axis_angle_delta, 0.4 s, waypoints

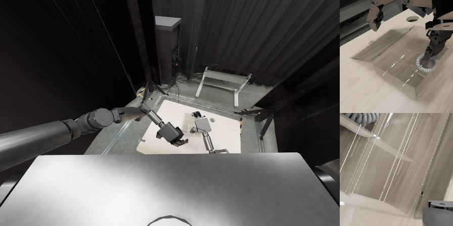R 447 -220 70, 32 15 -93, -89 38 -25, 124, tips -61 -28 152, -101 -168 146, -78 -189 142, -6 -89 62. L 347 -39 138, 66 -19 -73, -41 -90 -13, 124, tips -61 50 146, -92 188 127, -72 216 121, -11 105 32. Base. Camera 59 -1 807, 57 0 -82, -1 -100 0

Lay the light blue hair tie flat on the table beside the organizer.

right position: 0.0 0.8 0.1; rotation: 0.39 0.27 0.88 2.8; gripper: 12.4; thumb: 0.1 0.0 0.0; index: 0.0 0.0 0.0; middle: 0.0 0.1 0.0; ring: 0.0 0.0 -0.1
left gripper: 12.4; thumb: 0.0 0.1 0.0; middle: 0.0 0.1 0.0; ring: 0.0 0.0 0.0
base: 0.0 0.0 0.0
